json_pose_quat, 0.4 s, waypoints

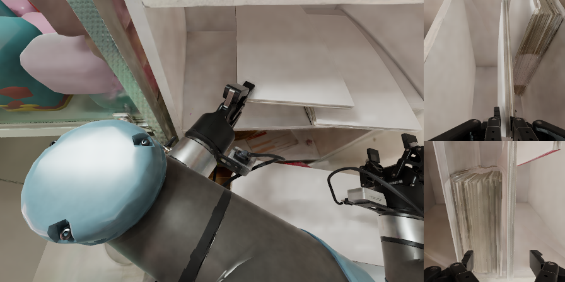R 484 -330 94, 93 -37 0, -1 0 100, 75. L 588 19 173, 81 -59 -1, -1 1 -100, 13. Camera 346 110 410, 46 -4 -89, -5 -100 2
{"right": {"position": [0.484, -0.330, 0.094], "rotation": [0.587, 0.585, 0.394, 0.397], "gripper": 0.075}, "left": {"position": [0.588, 0.019, 0.173], "rotation": [0.317, -0.321, 0.635, -0.627], "gripper": 0.013}}

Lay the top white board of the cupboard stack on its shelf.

{"right": {"position": [0.502, -0.273, 0.114], "rotation": [0.569, 0.567, 0.420, 0.423], "gripper": 0.034}, "left": {"position": [0.583, 0.130, 0.113], "rotation": [0.333, -0.334, 0.625, -0.622], "gripper": 0.000}}
